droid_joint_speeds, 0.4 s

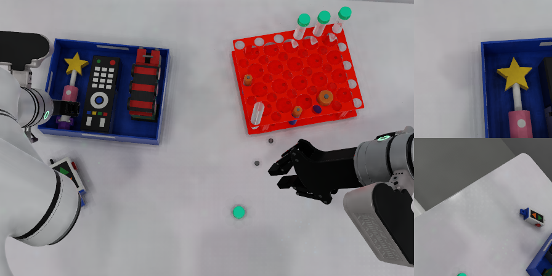R joints 102 54 -38 100 45 34 -187, 314 -71 232, 8 62 -78, 67 55 50, 16. L joints -88 -107 99 -51 83 40 -119, 479 289 42, 33 -2 -94, -12 -99 -2, 32. Camera 172 31 932, 27 0 -96, 0 -100 0

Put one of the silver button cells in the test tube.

[0.24, 1.10, -0.48, -0.77, 0.39, -0.01, 1.73, 0.75, -0.42, 0.16, -0.02, -0.56, -0.04, 0.21, 0.23, 0.50]
